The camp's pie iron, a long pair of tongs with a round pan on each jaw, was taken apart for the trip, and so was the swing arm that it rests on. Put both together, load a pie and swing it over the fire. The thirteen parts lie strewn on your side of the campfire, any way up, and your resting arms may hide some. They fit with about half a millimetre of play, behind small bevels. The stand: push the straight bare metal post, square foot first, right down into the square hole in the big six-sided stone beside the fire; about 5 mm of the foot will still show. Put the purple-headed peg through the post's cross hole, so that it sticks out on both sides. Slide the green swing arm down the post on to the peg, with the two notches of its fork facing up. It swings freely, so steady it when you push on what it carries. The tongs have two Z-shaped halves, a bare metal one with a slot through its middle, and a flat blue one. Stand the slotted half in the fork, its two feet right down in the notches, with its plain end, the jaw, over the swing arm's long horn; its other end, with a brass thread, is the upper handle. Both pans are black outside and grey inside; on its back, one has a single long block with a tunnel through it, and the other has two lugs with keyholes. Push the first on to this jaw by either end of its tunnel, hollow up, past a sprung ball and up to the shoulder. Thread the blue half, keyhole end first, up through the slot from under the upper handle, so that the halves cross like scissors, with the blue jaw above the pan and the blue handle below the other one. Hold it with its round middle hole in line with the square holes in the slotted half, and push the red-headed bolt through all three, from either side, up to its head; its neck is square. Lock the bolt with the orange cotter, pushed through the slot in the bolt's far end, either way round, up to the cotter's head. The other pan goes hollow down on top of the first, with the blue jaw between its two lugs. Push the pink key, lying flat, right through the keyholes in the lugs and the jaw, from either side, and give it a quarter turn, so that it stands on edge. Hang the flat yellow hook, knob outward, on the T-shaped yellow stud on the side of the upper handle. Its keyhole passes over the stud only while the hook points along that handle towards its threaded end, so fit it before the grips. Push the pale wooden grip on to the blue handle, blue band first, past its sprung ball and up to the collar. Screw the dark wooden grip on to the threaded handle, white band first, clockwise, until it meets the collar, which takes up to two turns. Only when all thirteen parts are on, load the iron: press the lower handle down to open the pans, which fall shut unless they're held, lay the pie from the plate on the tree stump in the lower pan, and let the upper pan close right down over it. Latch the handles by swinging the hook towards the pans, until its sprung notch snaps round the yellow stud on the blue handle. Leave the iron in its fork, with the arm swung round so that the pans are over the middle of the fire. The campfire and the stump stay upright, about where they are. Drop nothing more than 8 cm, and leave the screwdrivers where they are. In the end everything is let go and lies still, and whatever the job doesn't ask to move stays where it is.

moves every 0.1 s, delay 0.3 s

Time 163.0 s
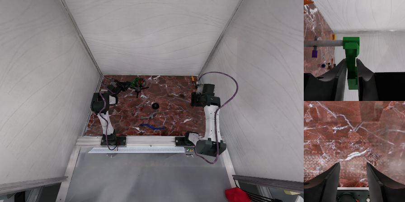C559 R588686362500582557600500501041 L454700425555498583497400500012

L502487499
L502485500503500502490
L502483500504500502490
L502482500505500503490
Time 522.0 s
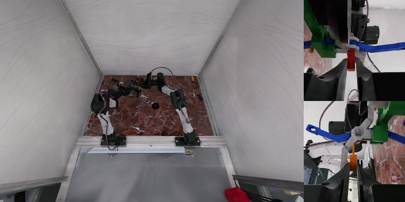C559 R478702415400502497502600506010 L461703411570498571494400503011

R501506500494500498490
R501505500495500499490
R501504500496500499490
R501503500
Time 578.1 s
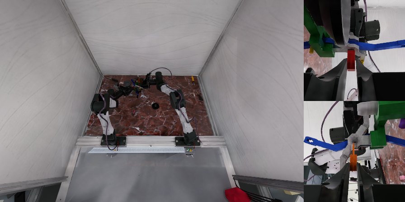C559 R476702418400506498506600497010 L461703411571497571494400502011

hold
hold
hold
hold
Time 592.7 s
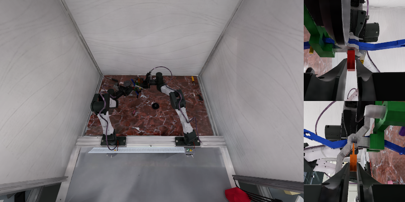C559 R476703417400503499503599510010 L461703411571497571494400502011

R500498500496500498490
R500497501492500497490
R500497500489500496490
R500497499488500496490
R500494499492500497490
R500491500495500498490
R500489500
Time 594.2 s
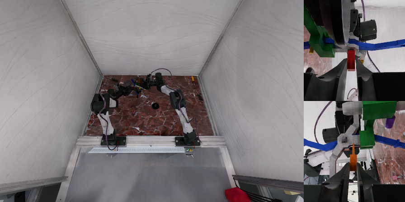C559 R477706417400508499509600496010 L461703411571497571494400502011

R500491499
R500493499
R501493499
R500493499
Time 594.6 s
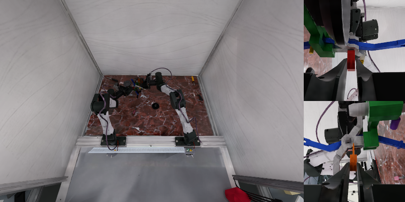C559 R476705418400508499508600496010 L461703411571497571494400502011

R500494499
R500496499
hold
hold
R500502499
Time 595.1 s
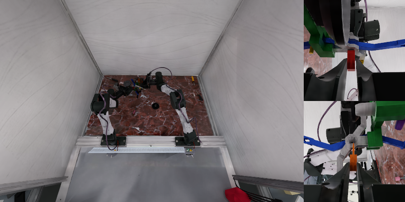C559 R476703418400507499507600498010 L461703411571497571494400502011

R500502499
R500503500
R501503500
R500503500
R500503500
R500502501504500500490
R500502502509501501490
R500502502509501501490
R500502502507501500490
R500503502503501500490
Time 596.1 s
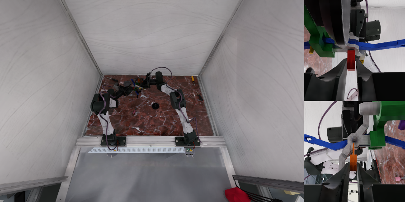C559 R476702417400507498507600500010 L461703411571497571494400502011

R500503501500501500490
R500503501
R500503501
R500503501
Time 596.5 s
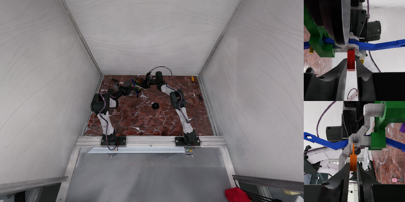C559 R476702417400506499506600504010 L461703411571497571494400502011

R500504501
R500504501
R500504501
R500504501
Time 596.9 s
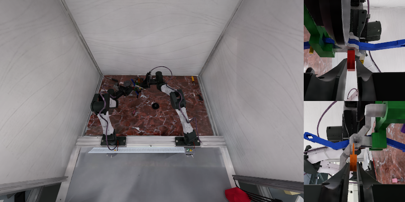C559 R476702417400505499505600505010 L461703411571497571494400502011

R500504500
R500504500
R500504500
R500502501
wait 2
R500501500496500498490
R500501498492500497490
R500501498492500498490
R500500499494500498490
R501499499497500499490
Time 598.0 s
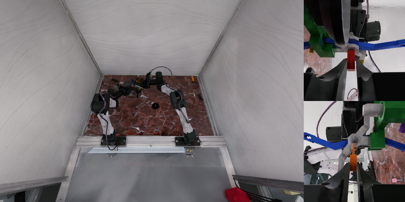C559 R476702417400506499506600503010 L461703411571497571494400502011

hold
R500498499
R500498499
R500498499
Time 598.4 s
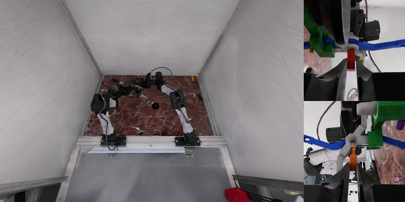C559 R476703417400507499507600499010 L461703411571497571494400502011

R501498500
R500497500
R500496499
R500496499
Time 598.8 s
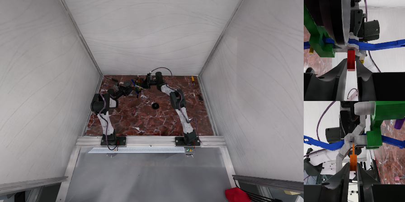C559 R477704417400508499508600498010 L461703411571497571494400502011

R500495500
R500496500
hold
hold
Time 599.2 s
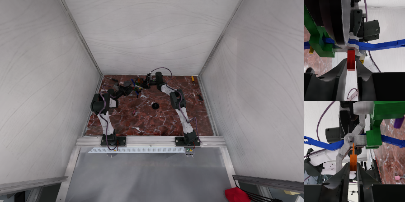C559 R477703417400508499508600497010 L461703411571497571494400502011

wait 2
R497500499
R495501498
R492500497
R492500497
R490500496501501500490
R488501496
R487501496501501500490
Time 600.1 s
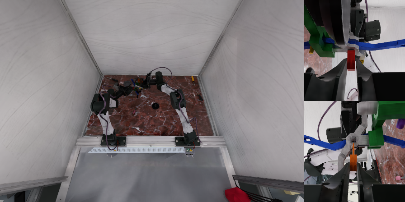C559 R477703417400508499508600498010 L461703411571497571494400502011

R488501497501502500490
R490501498
R491501498
R493500500
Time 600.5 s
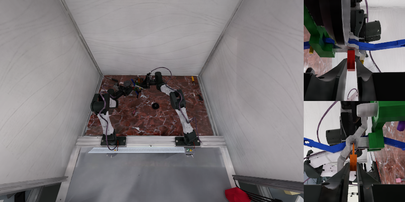C559 R475703417400508500508600498010 L461703411571497571494400502011

R496501502
R498501503501502500490
R498501503
R497500503
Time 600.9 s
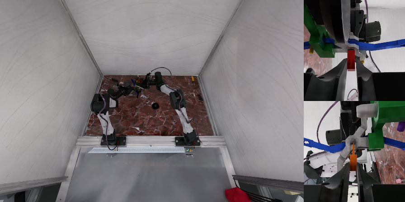C559 R475703417400508501508600498010 L461703411570497571494400502011

R497500503
R497500503
R497500502
R497500503
R497500503
R497500502
R498500502
R498500502
R498500502
R498500502
R498500502
R501500501501500501490
R503499499500499501490
R504499499
R506499499500498501490
R507499498
R507499498
R507499498
R507499500
R507499501500499501490
R506499501
R506499501
R506499501
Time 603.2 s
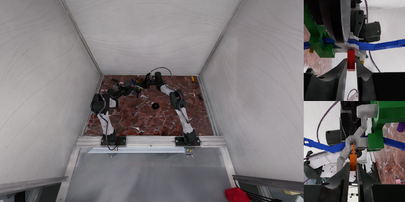C559 R475703417400508501508600498010 L461703411570497571494400502011

R506499501
R506499501
R506499501
R505499499
R503499498
R503501498
R503503497
R503504497497498499491
R502504497497499499491
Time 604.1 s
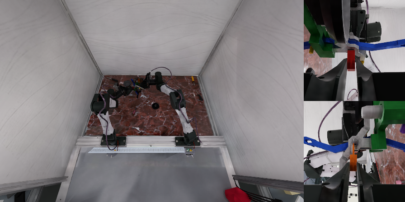C559 R475702418400507501507600500010 L461703411571497571494400502011

R502504497497499499491
R501503497498498499490
R500500498
hold
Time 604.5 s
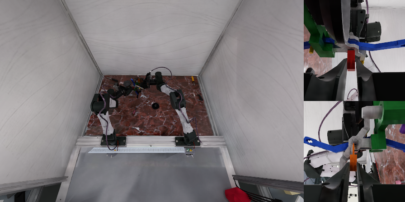C559 R475702418400507501507600500010 L461703411571497571494400502011

hold
R499497501
R499497501
R499497502
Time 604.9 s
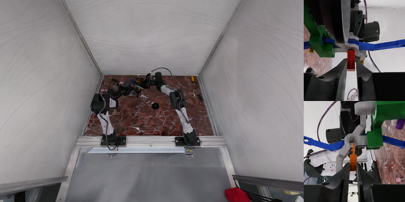C559 R476703417400508500508600497010 L461703411571497571494400502011

R499498501
hold
hold
R500502500
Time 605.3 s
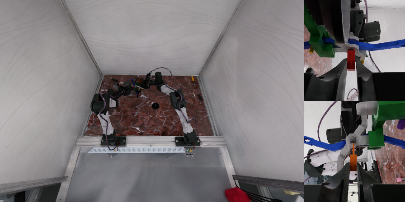C559 R476702417400507500507600497010 L461703411571497571494400502011

R500502500
R500502501504501500490
R500502502508501500490
R500502502507501500490
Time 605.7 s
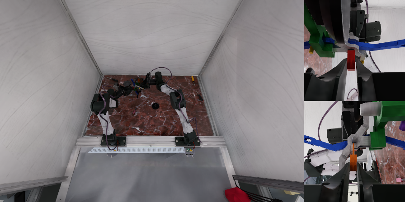C559 R475702417400507500507600499010 L461703411571497571494400502011

R500501502505501500490
R500500502502501500490
R500499502499501500490
hold
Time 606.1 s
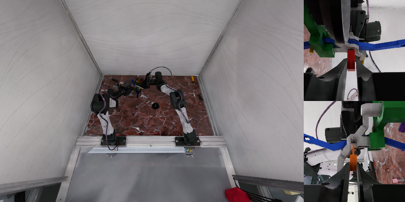C559 R476702417400507500507600503010 L461703411571497571494400502011

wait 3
R497500500
R494500498500501500490
R492501497
R492501497
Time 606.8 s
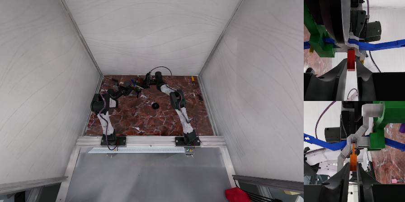C559 R476702417400507500507600504010 L461703411571497571494400502011

R493501497
R492501496
R491501496501501500490
R489502497
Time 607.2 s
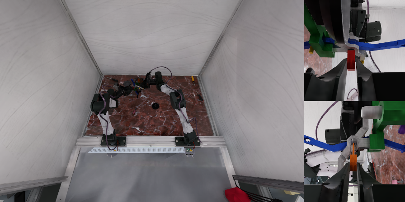C559 R475702418400507501507600504010 L461703411571497571494400502011

R490502497
R490501497
R492502499
R495502501501502500490
R495501501
R495502501
R495502500
R495502501
R495502501
R495502500
R495502500
R495502500
R495502500
R496502500
R496503500
R498504498
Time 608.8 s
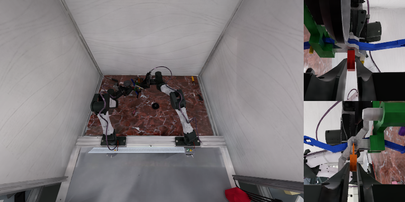C559 R475702418400507502507600505010 L461703411570497571494400502011

R501505497
R503505497498498499490
R503505497498498499490
R503505497
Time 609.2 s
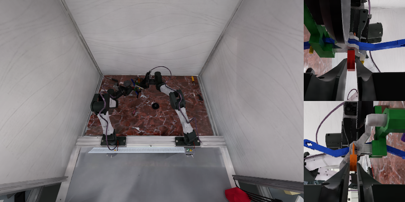C559 R473701419400506505507600507010 L461703411570497571494400502011

R503505497498498499490
R503505497
R502505498
R502504498
R502504498
R502503499
R502502499
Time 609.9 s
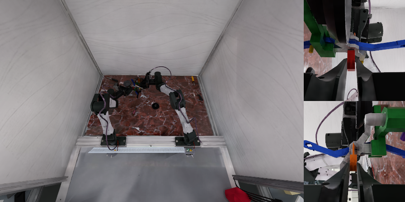C559 R473702419400507505507600505010 L461703411571498571494400503011

R502502500
R505499499501498501490
R507496497502496502490
R509496496502495502490
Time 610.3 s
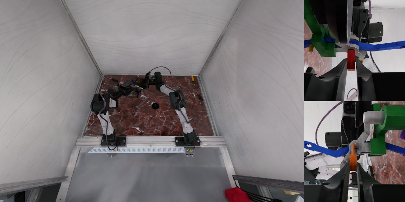C559 R474702418400507504507600505010 L461703411571498571494400504011

R509495495502494502490
R508495495502495502490
R505493497503496503490
R503492499503498503490
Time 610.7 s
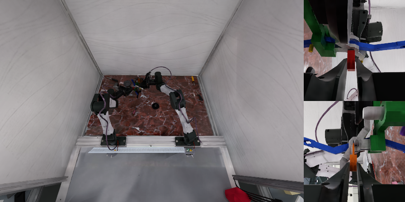C559 R475703417400507501507600504010 L461703411571498570494400503011

R500491501504500503490
R498491503504501502490
R497490503504501502490
R498488504504501503490
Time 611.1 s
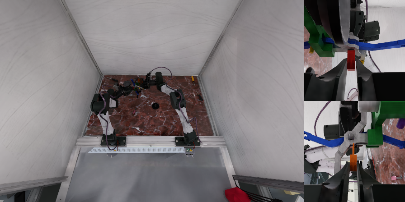C559 R477703416400507498507600503010 L461703411571497570494400502011

R499488505504502503490
R499488505505502503490
R499489505504502503490
R499488505505502503490
R499489505504502502490
R499490505504501502490
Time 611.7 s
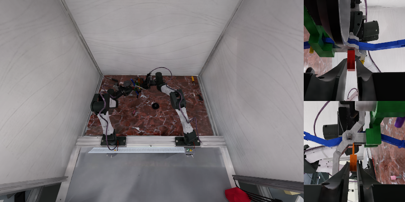C559 R477704416400507497507600503010 L461703411571497570494400502011

R499491504503501501490
R499492503
R498493503
R499495502
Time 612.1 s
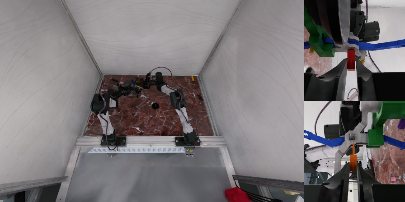C559 R477703416400506498506600505010 L461703411571497570494400502011

R500496501
hold
hold
hold
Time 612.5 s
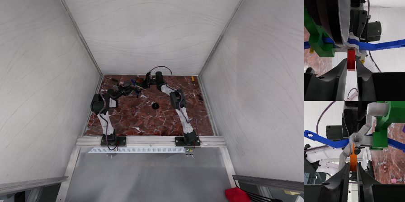C559 R476701417400505499505600507010 L461703411571497570494400502011

R500502500497500499490
R500502500494501498490
R500503500492501497490
R500504499490501497490
R501503499492500497490
R501501499494500498490
